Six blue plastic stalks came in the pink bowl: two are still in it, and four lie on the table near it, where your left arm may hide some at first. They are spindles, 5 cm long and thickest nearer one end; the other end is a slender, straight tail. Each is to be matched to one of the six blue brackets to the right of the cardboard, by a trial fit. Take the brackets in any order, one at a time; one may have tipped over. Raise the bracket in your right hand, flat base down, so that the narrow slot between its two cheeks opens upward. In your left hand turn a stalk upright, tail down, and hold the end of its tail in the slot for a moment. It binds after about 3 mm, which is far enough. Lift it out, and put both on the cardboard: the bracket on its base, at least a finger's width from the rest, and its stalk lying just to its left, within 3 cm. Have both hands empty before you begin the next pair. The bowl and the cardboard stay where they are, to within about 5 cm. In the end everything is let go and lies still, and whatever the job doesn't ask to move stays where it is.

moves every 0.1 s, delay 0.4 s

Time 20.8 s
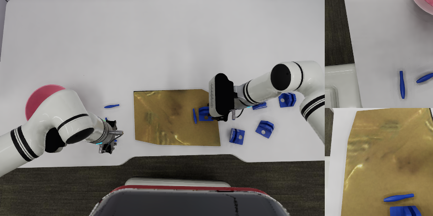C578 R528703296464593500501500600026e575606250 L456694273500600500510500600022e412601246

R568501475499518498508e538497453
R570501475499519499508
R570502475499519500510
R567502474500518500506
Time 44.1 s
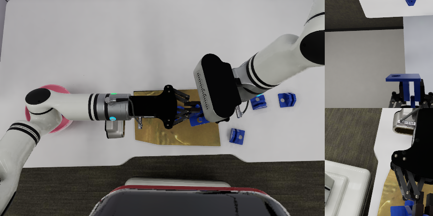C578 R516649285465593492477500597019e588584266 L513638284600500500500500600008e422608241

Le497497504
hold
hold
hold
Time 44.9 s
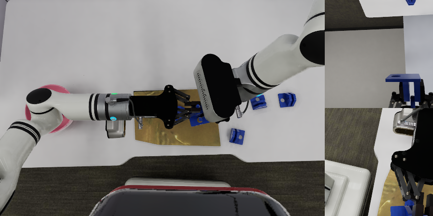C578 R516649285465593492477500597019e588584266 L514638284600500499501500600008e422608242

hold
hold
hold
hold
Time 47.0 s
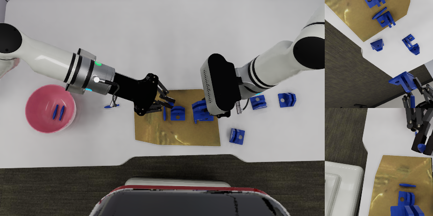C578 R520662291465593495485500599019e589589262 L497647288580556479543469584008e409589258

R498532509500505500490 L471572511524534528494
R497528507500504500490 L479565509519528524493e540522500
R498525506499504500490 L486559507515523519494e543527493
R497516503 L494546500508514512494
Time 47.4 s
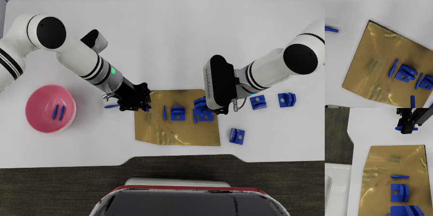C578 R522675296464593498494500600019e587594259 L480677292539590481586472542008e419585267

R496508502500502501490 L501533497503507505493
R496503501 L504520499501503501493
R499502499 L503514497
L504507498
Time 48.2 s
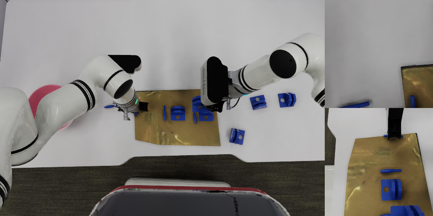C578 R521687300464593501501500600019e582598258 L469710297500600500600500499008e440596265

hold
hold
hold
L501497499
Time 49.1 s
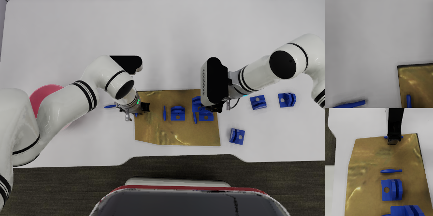C578 R521687299464593501501500600019e582598258 L471710296501600500600499500017e439595266

R479500500503500500490 L465477505500530501500
R466500501505500500490 L457488505500540501500
R445499500507499501490 L450496505500544501500
R434499500509500500490 L450498505500547500500
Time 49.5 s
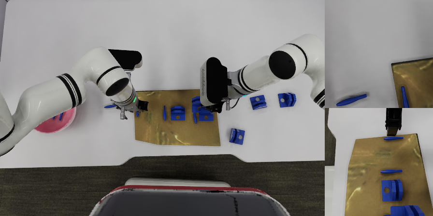C578 R520687299464593501501500600019e581598258 L469699296501600500599499489017e431591268

R430505498509499501490 L451499505500545500506
R434511498508499501490 L453499504501542501506e476494488
R455523498505500500490 L463500503501532501505e482498489
R467530496503498501490 L472501501500523501500
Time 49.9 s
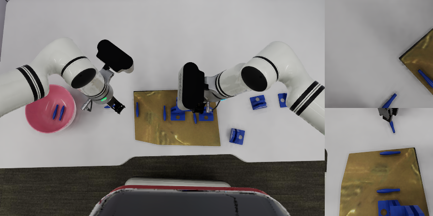C578 R506688300465593508504493600019e573600258 L453695298501600500573499432017e419584268

R486532497e475497500 L486500501500512500500
R492527497e480493504 L493499501500503500500
R497516502 L498500500
R498510503
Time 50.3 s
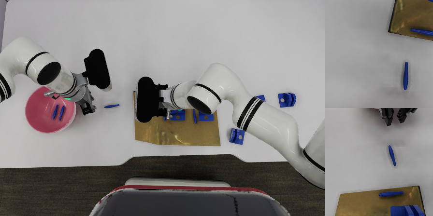C578 R485695301465592517504483598019e556602258 L437695299500600500525500403023e410582265

R498504502
R498500504
R500500502501500500514
R501500502501500500509
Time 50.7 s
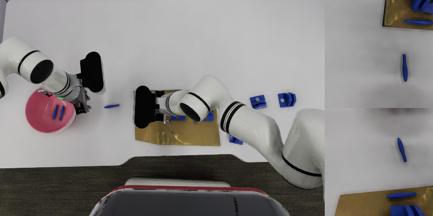C578 R483705299465592517503483598019e549600258 L434695300500600500518500402023e409581264

R500499502501500500507
R502500503
R502500502
R501499502
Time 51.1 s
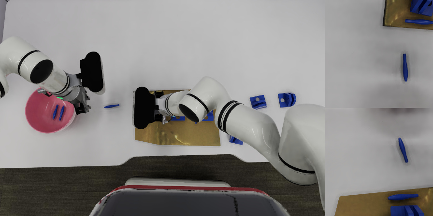C578 R482706299464592517504483598024e547599259 L434695300500600500518500402023e409581264

hold
hold
hold
hold
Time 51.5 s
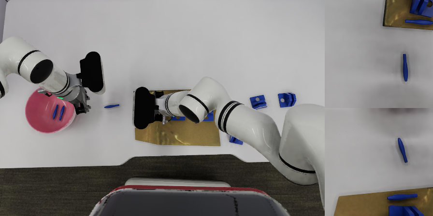C578 R482706300464592518504482598028e547599259 L434695300500600500518500402023e409581264

R501498499
R502495499
R506486499
R510478499499501500500 L501500500
R523477501499506499500 L508500500
R535480502498511498500 L515499500
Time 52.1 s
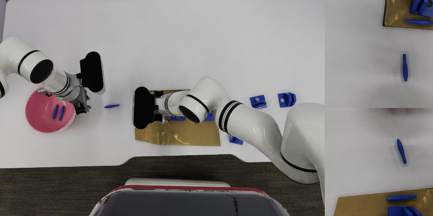C578 R482705300464592518504482598028e549599260 L434695300500600500518500402023e409581264

R554489501497517498500e550495503 L519499500
R567496500496523499500e555499493 L518500500
R579501500496526498500 L511500500
R581502499496528499500 L505500499
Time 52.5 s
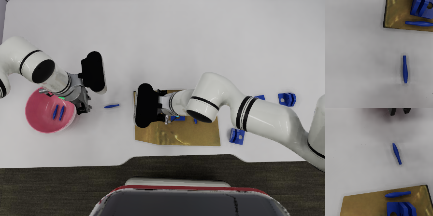C578 R486696298465592518510484598028e560597263 L436694300500600500519500402023e410581265

R582503497496529499506
R582503497496529500506
R581503495497529500506
R581503495498529500500e538499454
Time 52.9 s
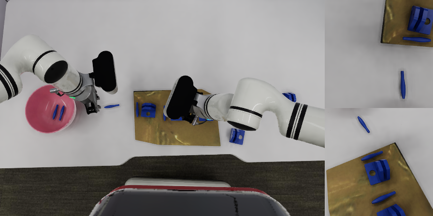C578 R511694297472593523541490591028e580597259 L442694300500600500518500402023e413582266

R580503493498529501505e533498452
R580504490498529502500
R578503491499528502500
R577502492500528502500
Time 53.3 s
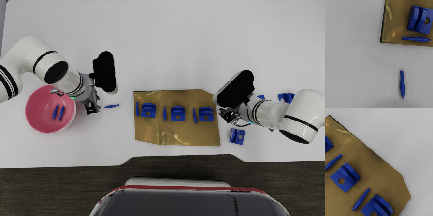C578 R542694297481594529574494567034e598596246 L442694299500600500518500402023e413582266

R564502493500524502500
R552502493500519502500
R529501496500511502500e503499484
R517501496500506501500e500502489
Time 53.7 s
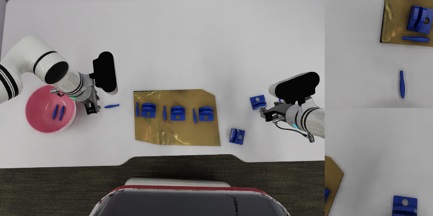C578 R572694295491594534595498532038e609594229 L442694299500600500518500402023e413582266

R503502496
R500502498
hold
hold
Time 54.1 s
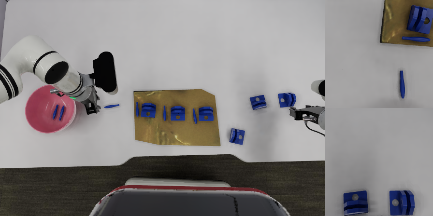C578 R590694294497593536599499510038e612591222 L442694299500600500518500402023e413582266

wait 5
R500501502 L502502501
R500502504 L504504501
R498507511 L511512502
R496511517 L516519503500499499500
R495519519 L516526501
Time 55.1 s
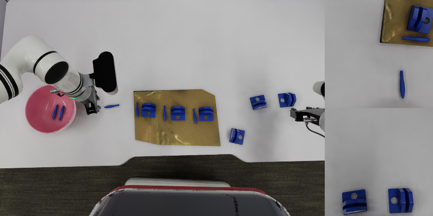C578 R590695293497593536600500508038e612592221 L442694299500600500518500402023e413582266

R495524519 L513531500
R495523513 L509529499
R494519511 L507525498
R495512506 L505515498
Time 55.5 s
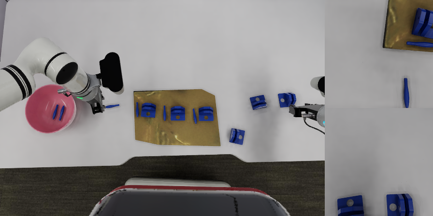C578 R591699298497593536600500508038e610594225 L445700301500600500519501402023e418586267

R496506504 L504508498
R497502502500499500475 L504504500500500500489
R499501501500499500475 L502503500500499500489
R499500501500499500471 L502502500500500499480
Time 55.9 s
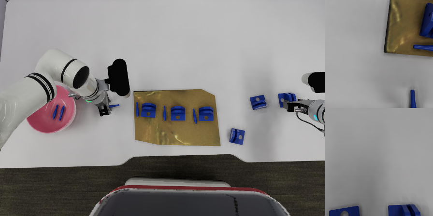C578 R590707302497593536600500508038e605597231 L447710301500600500519500402023e427592266

R500500500500500500482 L501501500500500499486
R500500500500500499482 L501501499500499500494
R500500500500500499482 L501501499500499500494
L501501499500500500493
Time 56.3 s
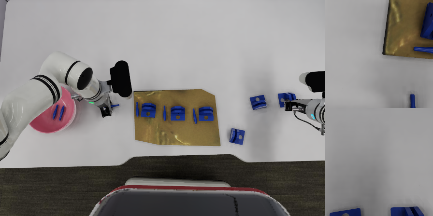C578 R590708303496593536600501508019e604598232 L447712301500600500519500402011e429594265

hold
hold
R500498499 L500498499
R500495500 L500494499
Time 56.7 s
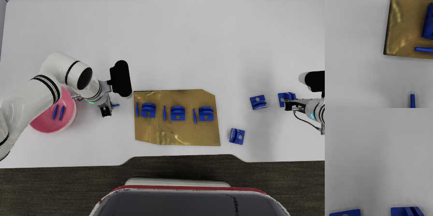C578 R590708303497593536600500508019e604598232 L447712301500600500520500402008e429594265

R501484500 L499478500
R503474501 L497464501500499500493
R498461499500495499490 L501444502499491496493
R493453496500491499490 L504431501498483492494
R479447494501482499490 L513423500494472486493
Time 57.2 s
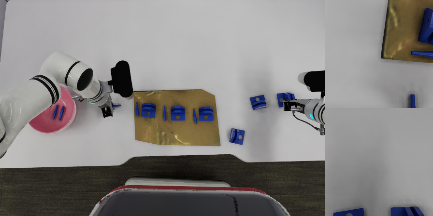C578 R588706303496593536600501508019e605597232 L449710300501600500520500402008e426592266

R469447491500475499490 L518422495490463483494
R458446489500469499490 L525421494485458481494e468480484
R453444490501465499490e511469518 L527422491480457480493e473487482
R449445489501464499490e505472524 L528430488475457480494
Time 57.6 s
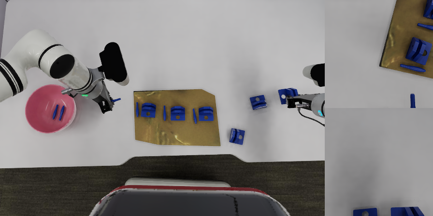C578 R583690302492593535598501519019e611590230 L454687299512599497538493408008e413581267

R448447488501464499490 L530435488473459480493
R448452489501463499490 L532451490471461480494
R448457491501464500490 L532466490469464480493
R446471490501464500490 L533484490465466480493
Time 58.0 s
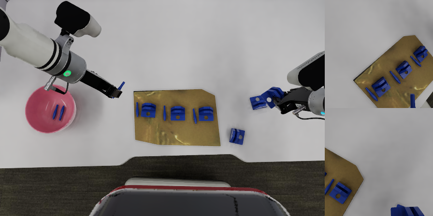C578 R564669297478593528580501561019e617578236 L467654297544590491576458451008e401573262

R444482490501464500490 L536492491464468479493
R444492489500466500490 L536499490461472479493
R444496489500467501490e456512538 L537500490459475478494e518544480
R456498490500474501490e461511528 L538500491457479478493e526545482
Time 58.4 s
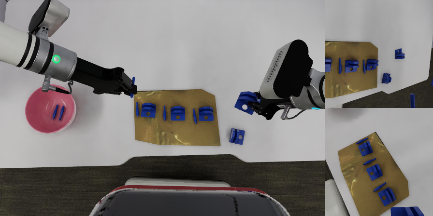C578 R543652291467593513538501593019e613569250 L480636293572568488569430520008e396575255

R465499491500481501490 L539500488457482476493
R482500496500489500490 L538499489461486477493
R491499499500495500490 L537500489464490479493
R498500501 L531499492474494484494
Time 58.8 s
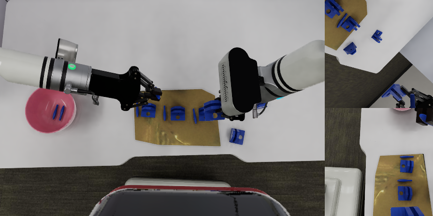C578 R523649287464593497491500600019e600570265 L494635290592538492530445578008e401589248

L525499492483497489493
L514499496492499495493
L508500497497500498493
L502500500
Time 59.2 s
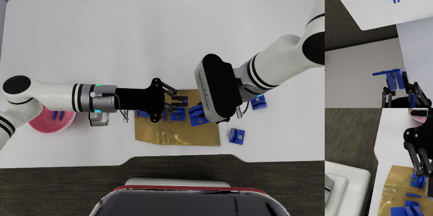C578 R516649285465593492477500597019e593572270 L508635286600507498503489599008e413603243

hold
hold
hold
hold
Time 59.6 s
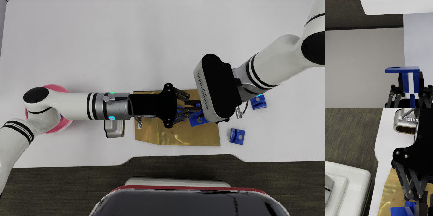C578 R516649285465593492477500597019e593572270 L514635284600500500500500600008e418606243

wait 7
L500501500
L500502500
L500502500
L501502499
L501502500
L501502500
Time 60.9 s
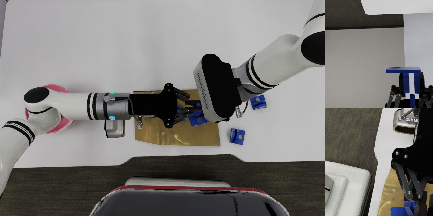C578 R516649285465593492477500597019e593572270 L514635284600500500500501600008e418606243

L501502500
L500502500
L500502500
hold
